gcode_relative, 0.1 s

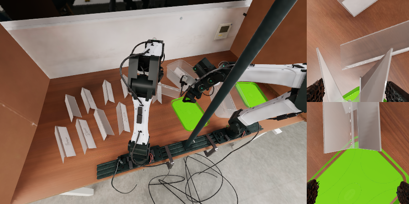R 236 -75 127, 32 36 -88, 75 -66 1, 82. L 354 81 126, -4 2 -100, 78 -63 -4, 61. Camera -168 234 667, 59 -16 -79, -26 -96 0

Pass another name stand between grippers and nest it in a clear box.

T1 G91 G1 X0.0 Y0.1 Z-0.6
T2 G91 G1 X0.3 Y-0.3 Z0.6 A0.0 B0.0 C0.0 S57.3
